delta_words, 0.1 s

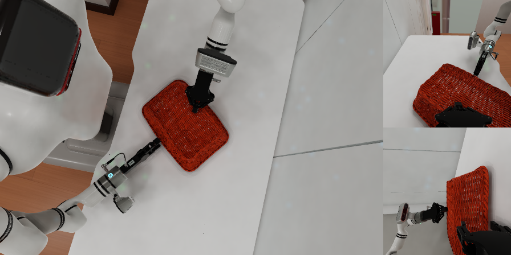R -117 845 81, 74 17 65, -12 99 -11, 61. L 12 789 186, -23 71 -66, -94 0 33, 0. Camera 892, 0 99 16, 100 0 0

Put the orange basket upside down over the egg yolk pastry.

R left 7 down 4 near 6 tipnear 1 tipleft 1 open 1 L left 1 down 3 away 3 tipaway 0
